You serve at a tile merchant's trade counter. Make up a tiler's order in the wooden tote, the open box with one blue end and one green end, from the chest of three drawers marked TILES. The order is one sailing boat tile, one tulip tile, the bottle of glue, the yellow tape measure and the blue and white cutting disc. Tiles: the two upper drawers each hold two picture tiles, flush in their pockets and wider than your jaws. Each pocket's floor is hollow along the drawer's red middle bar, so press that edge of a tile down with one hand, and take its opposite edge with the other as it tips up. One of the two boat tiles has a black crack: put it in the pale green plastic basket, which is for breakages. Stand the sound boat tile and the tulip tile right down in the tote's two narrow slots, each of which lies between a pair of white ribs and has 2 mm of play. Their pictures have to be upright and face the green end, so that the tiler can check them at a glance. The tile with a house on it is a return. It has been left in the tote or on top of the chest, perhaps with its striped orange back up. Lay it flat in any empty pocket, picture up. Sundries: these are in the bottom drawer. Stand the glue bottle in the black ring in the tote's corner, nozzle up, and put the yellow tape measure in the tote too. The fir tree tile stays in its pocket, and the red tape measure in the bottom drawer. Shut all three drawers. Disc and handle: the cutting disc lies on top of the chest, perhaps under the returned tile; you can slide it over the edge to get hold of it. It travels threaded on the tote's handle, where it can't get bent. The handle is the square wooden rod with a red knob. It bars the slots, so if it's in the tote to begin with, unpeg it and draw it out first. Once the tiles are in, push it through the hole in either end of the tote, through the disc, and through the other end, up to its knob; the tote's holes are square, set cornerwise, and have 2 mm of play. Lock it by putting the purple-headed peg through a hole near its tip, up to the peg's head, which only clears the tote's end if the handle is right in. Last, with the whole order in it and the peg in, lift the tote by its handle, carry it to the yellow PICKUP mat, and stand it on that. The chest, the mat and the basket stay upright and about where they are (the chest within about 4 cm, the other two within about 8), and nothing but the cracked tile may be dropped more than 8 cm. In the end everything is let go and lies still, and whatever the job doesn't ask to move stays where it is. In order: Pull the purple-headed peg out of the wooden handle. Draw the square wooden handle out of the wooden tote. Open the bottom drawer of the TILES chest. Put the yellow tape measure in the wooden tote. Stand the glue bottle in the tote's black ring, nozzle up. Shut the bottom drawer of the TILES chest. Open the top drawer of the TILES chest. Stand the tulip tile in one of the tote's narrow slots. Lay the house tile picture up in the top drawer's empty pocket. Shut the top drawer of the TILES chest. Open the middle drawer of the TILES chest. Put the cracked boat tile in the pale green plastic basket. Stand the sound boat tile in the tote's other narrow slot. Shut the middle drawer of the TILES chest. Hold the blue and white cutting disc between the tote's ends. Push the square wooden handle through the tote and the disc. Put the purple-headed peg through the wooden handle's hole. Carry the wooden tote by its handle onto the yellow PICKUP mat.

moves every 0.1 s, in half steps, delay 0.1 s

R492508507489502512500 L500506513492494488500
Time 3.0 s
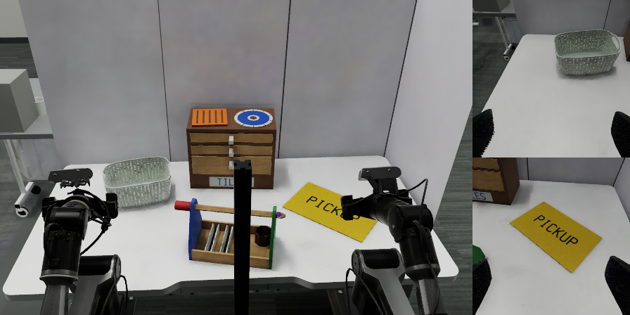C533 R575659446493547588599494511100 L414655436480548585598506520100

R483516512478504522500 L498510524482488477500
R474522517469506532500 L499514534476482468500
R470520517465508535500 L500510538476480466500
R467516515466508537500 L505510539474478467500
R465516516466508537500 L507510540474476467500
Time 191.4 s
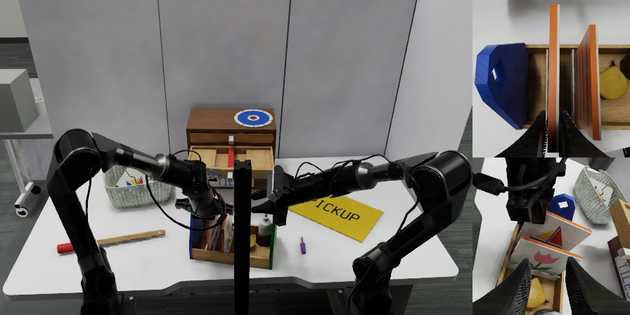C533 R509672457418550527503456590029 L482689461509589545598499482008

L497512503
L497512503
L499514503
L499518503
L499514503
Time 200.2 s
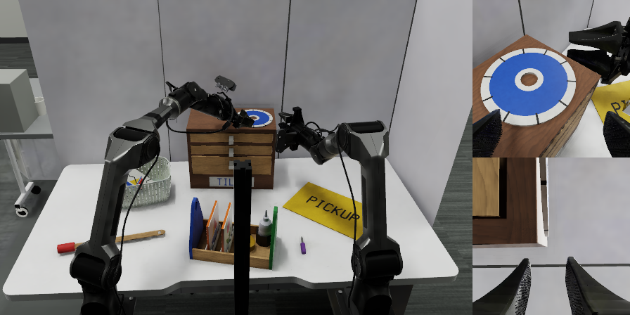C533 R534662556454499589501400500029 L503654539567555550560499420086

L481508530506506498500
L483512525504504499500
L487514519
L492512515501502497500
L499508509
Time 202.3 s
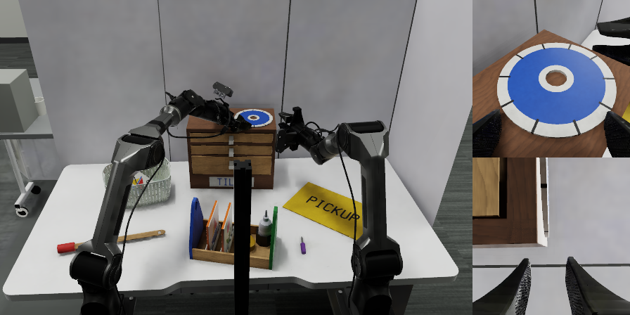C533 R534662556454499589501400500029 L503661549569551551559501419086

L534504495
L533504491
L532504487
L531504485
L529506486496504501500
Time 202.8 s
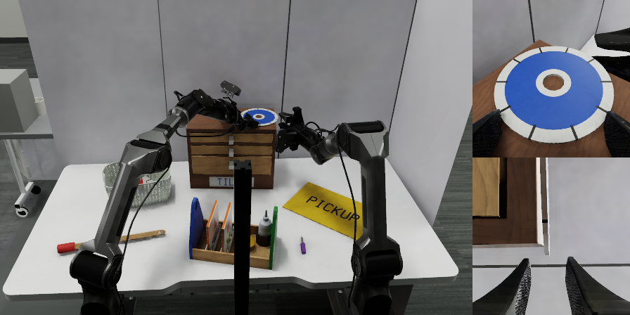C533 R534662556454499589501400500029 L509661551569551552560502420086

L527508487496504501500
L523506488
L522506490
L518506490495504504500
L511508490495504504500
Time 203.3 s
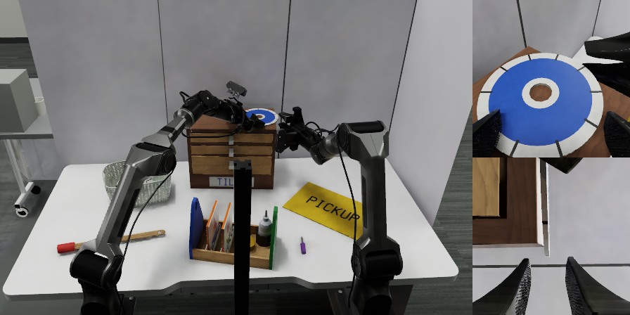C533 R534662556454499589501400500029 L513661550569550552559502419086

L507508489495502504500
L505508490
L505508490
L505508490
L503508490
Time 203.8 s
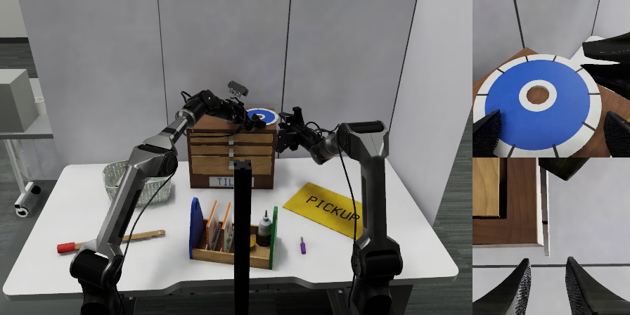C533 R534662556454499589501400500029 L514661550569550552559502419086

L503506490
L503506490
L502504493
L503504495
L501504497
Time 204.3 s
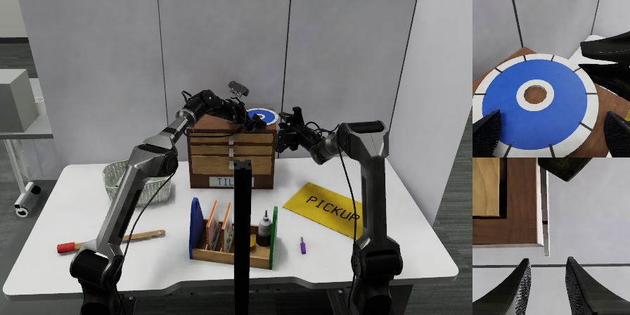C533 R534662556454499589501400500029 L514661550569551551559502419086

L499504498
L499504498
hold
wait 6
L498488501
L496472499
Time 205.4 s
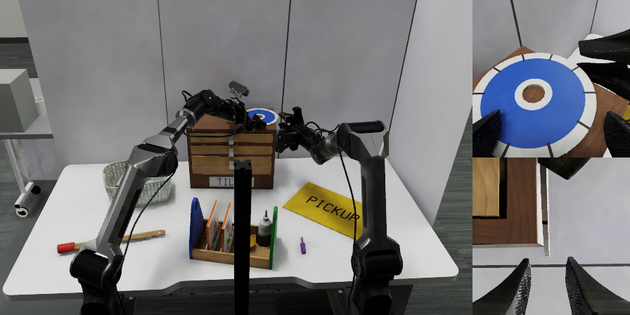C533 R534662556454499589501400500029 L514661549569552551558501419086

L487466498
L475460500
L454462503506498498500
L444462502508498497500
L446462508511496496500
